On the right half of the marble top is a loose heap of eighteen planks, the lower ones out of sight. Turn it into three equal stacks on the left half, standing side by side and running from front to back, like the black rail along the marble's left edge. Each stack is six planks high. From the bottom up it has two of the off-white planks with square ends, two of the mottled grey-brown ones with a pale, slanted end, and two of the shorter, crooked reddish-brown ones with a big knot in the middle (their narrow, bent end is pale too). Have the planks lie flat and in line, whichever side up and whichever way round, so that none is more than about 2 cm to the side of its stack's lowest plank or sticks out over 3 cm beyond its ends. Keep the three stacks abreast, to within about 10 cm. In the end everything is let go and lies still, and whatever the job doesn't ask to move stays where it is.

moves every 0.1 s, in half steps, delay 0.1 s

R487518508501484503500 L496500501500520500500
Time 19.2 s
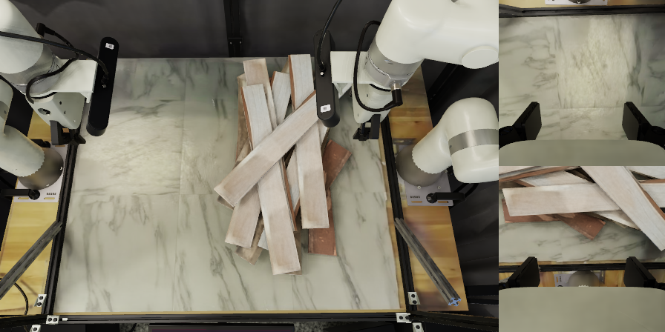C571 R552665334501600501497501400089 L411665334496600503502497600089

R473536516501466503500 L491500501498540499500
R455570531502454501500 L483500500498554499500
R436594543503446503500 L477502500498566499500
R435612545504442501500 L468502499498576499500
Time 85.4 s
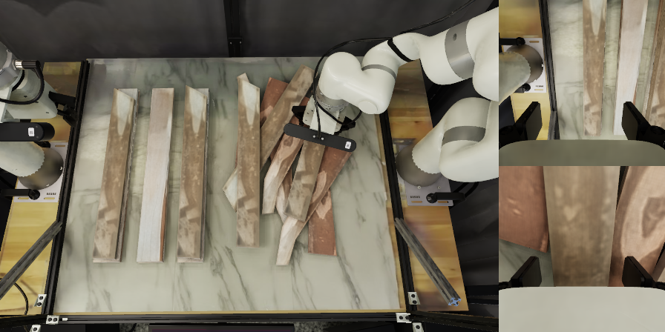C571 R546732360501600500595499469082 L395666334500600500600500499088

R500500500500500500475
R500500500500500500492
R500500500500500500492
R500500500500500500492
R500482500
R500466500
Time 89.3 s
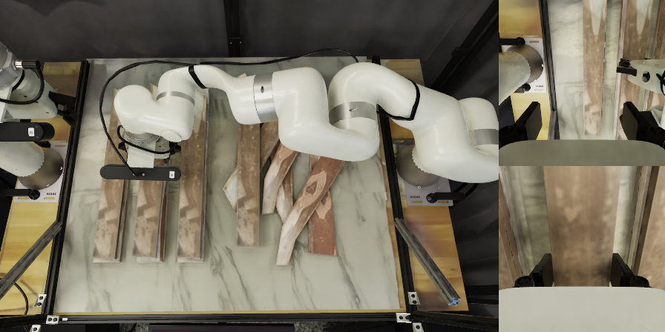C571 R431727338487599500599513500061 L395666334500600500600500499088

R501514498500498500514
R500504500500498500513
R500500500500500500510
hold
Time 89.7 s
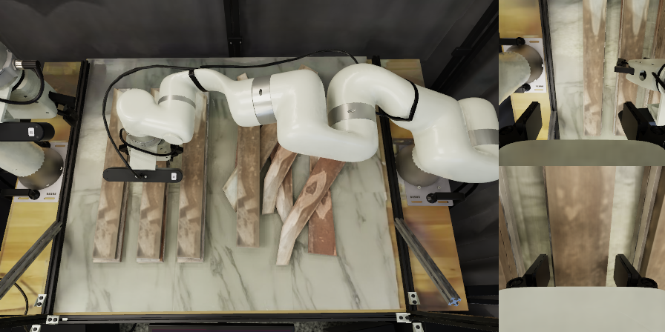C571 R431730337488599500599512501072 L395666334500600500600500499088

R502482501
R502462501
R528430499500500500516
R556412499500500500516
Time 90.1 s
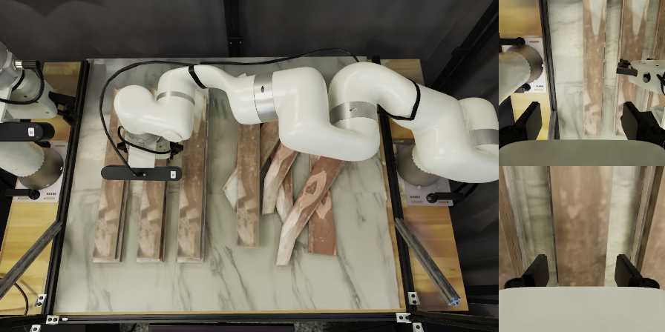C571 R433725337488599500599512501075 L395666334500600500600500499088

R594424500501502498511
R620452498
R637466498501500492500 L517508500
R637464498501500492500 L535518502
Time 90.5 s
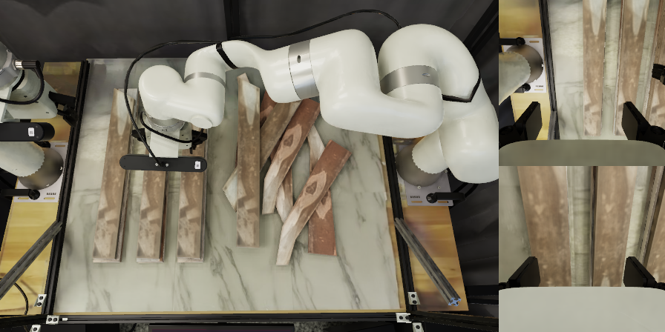C571 R451709337487599501599513500088 L396666334500600500600500499088

R633462497 L564536504
R631462496499500496500 L589550506
R630462498498500493500 L599560508
R628460497 L605564508501502503500
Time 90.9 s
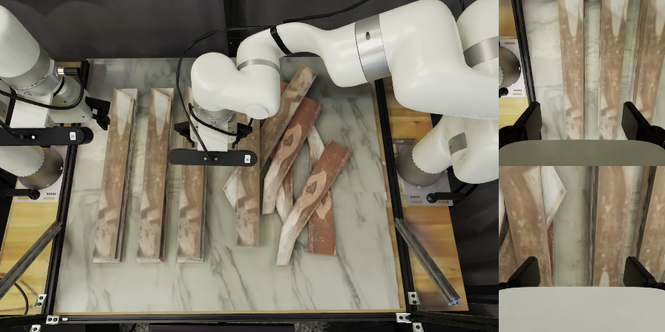C571 R478700336491600500600509500088 L412674335502600500600498499088

R626458498501500496500 L608564507
R626460498499500496500 L606562506
R625460496499502496500 L608562507
R626458498 L608562507
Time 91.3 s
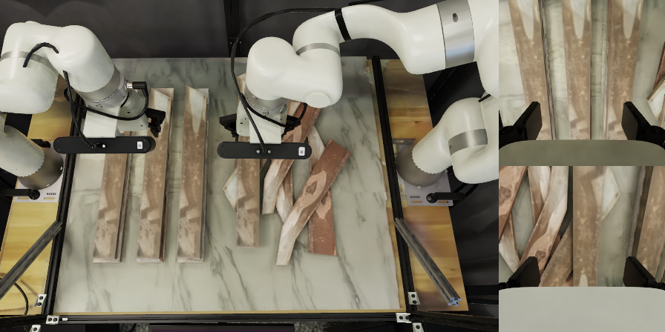C571 R504691336494600500600506500088 L436686336502600500600498498088

R624456498501500498500 L610564507
R622458497499500497500 L612562508500498500500
R620458498499500497500 L612562508
R621456499 L612562508
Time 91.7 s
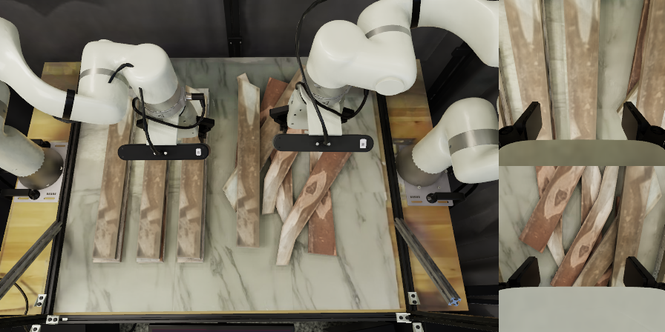C571 R531681335497600500600503499088 L460699338502600501600498499088

R620454498501500498500 L612562508
R618456497 L614562509
R611458497 L608562507
R607458498500502500500 L602564507
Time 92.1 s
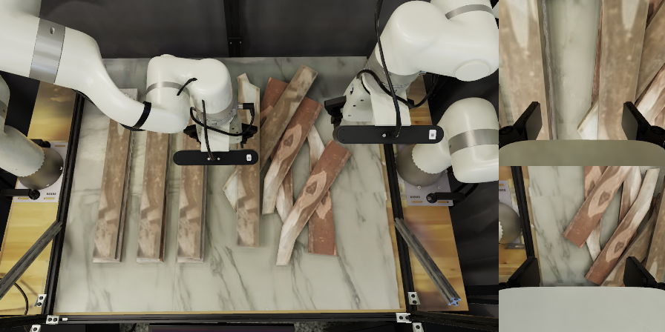C571 R557672334500600500600500499088 L483711340502600501600498499088

R577468500 L569554503
R547478500 L539542503
R523490500 L518520502
R504498501 L506506500
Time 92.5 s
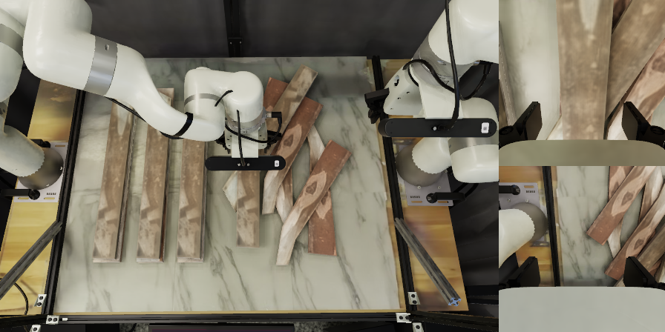C571 R572666334500600500600500498088 L495721340502600501600498499088

hold
hold
hold
L500516500501500498500
L500534500
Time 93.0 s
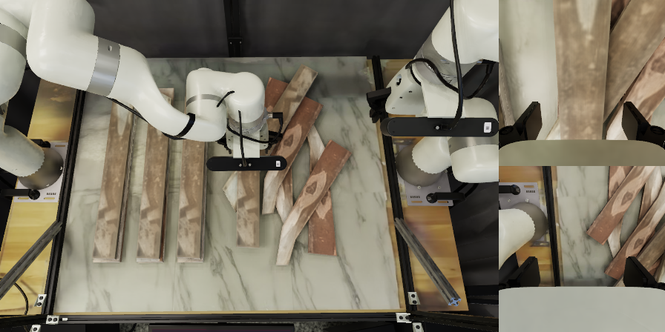C571 R572666334500600500600500498088 L496722340503600501600497499088

L494540500
L496534501
L498520499
L496514499
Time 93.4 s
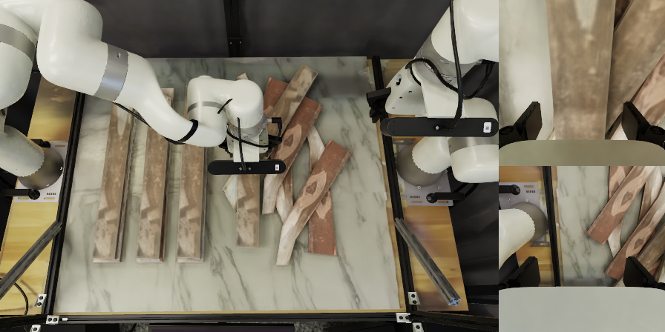C571 R572666334500600500600500498088 L496728340503600501600497499088

L498506499500502500463
L498502499500502500463
L500500500500500500473
L500500500500500500491
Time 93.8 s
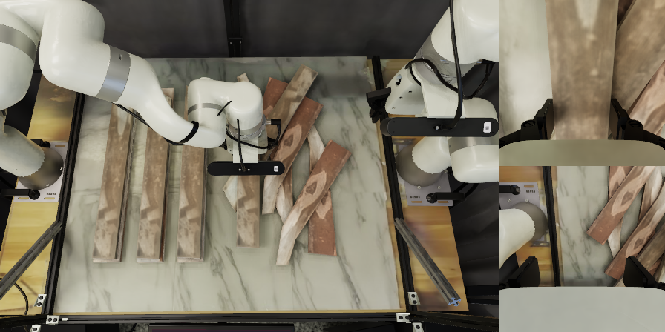C571 R572666334500600500600500498088 L496729340503600501600497498061

L500500500500500500491
L500500500500500500491
L500484500
L500466500
L472444496
L441434494
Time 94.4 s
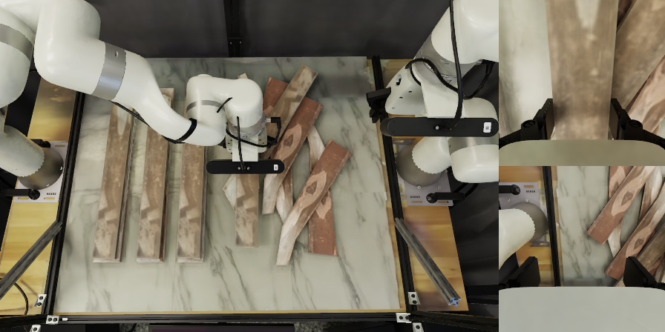C571 R572666334500600500600500498088 L494725340502600501600498498061

L402458490500498500490
L377486488
L362500487501500504490
L364500488
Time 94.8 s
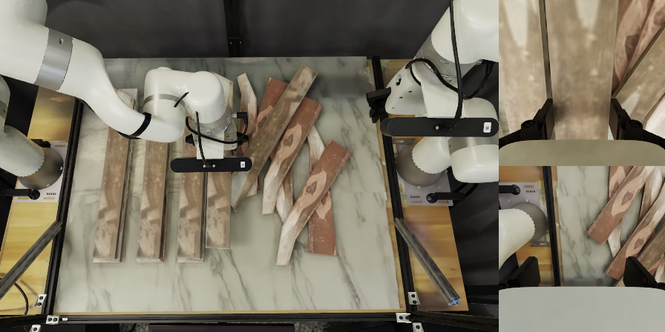C571 R572666334500600500600500498088 L474718338502600501600498499061

L366498488499500504490
L366500488
L374504489
L379510489
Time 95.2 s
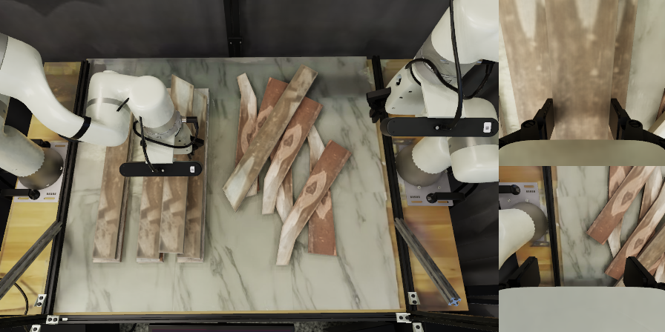C571 R572666334500600500600500498088 L446718336500600500600500500061

L418522492
L457532495
L482520498
L492506499
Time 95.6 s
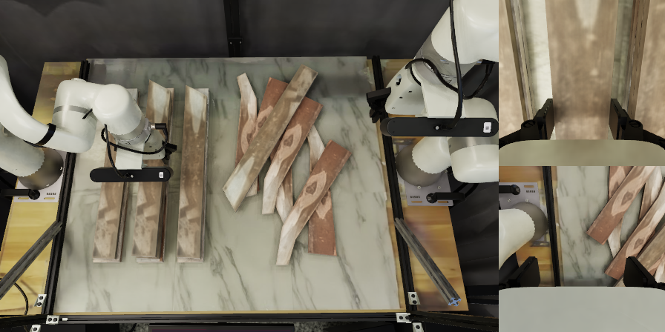C571 R572666334500600500600500498088 L432723335500600500600500499061

hold
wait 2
L501512498
L501522498
L496526499
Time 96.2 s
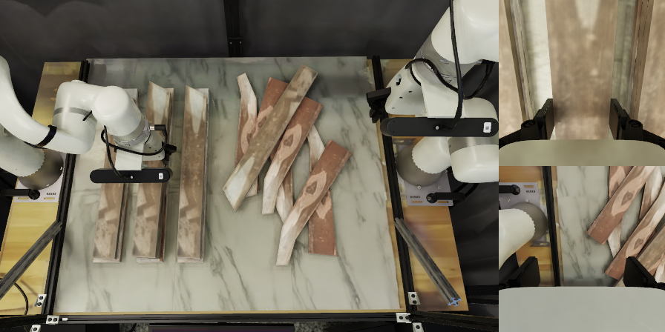C571 R572666334500600500600500498088 L432724335501600500600499499061

L498524499
L498514499499498502514
L496504499499498502512
L500500500500500500509
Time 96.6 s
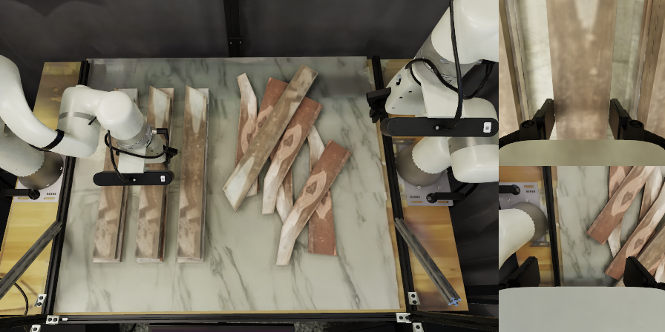C571 R572666334500600500600500498088 L432728334500600500600500500066

hold
L502480501
L504460501
L552450514501506498514
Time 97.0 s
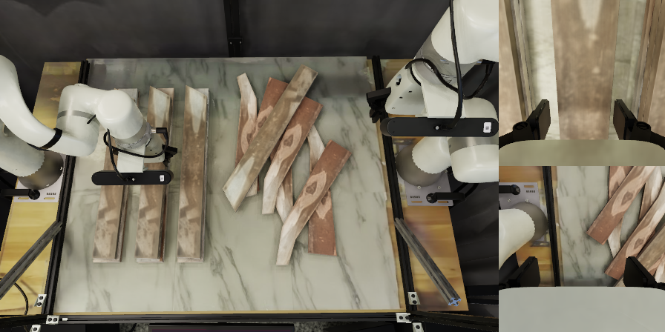C571 R572666334500600500600500498088 L431725334499600500600501500071

L592452529501510498514
L617474535501514498510
L629496538501520498500
L629506538500524500500
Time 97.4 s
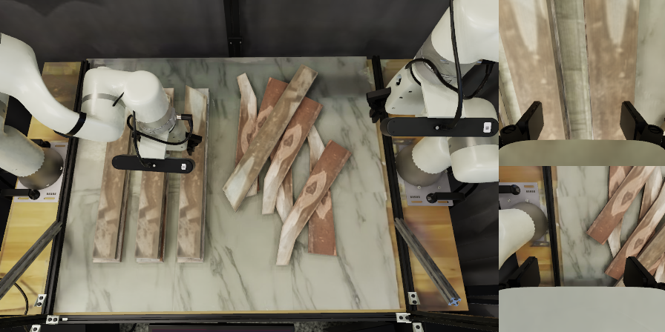C571 R572666334500600500600500498088 L450718340500600500599500490085

L630506540500526500500
L630506540500526500500
L632506541500526500500
L633506539500524500500
